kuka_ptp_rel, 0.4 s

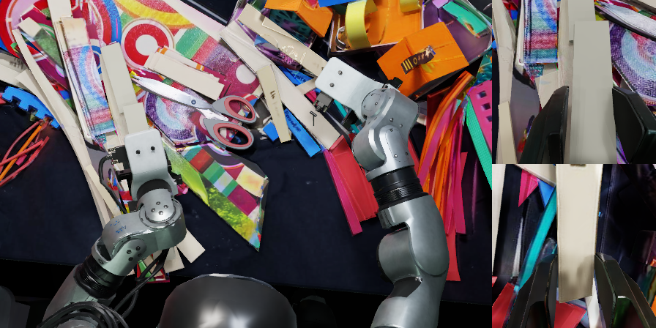R joints -75 -29 40 40 -10 43 54, 419 -135 53, 42 14 -90, 83 -46 31, 25. L joints -21 31 -17 -28 -69 42 80, 293 186 51, 69 37 -61, 37 -92 -14, 32. Camera 114 2 965, 19 2 -98, 13 -99 0

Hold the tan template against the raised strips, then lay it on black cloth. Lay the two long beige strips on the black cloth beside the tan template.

R: PTP_REL {A1 1.47, A2 -2.08, A3 0.45, A4 -10.64, A5 -0.08, A6 8.13, A7 1.40}
R: GRIP(18.8)
L: PTP_REL {A1 0.04, A2 0.99, A3 2.23, A4 -2.01, A5 -3.47, A6 1.17, A7 -0.02}
L: GRIP(25.3)
